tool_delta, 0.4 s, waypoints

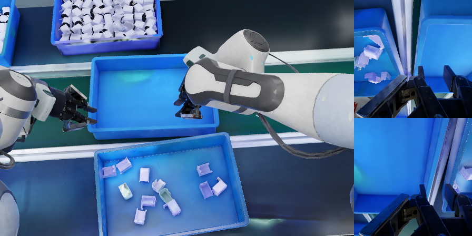R 6 902 469, -48 88 -3, 10 2 -99, 34. L -248 918 454, 62 78 8, -10 -3 99, 34. Camera 1081, 0 90 44, 100 0 0

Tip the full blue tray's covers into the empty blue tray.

R514525454499503503501 L491464458503499501501
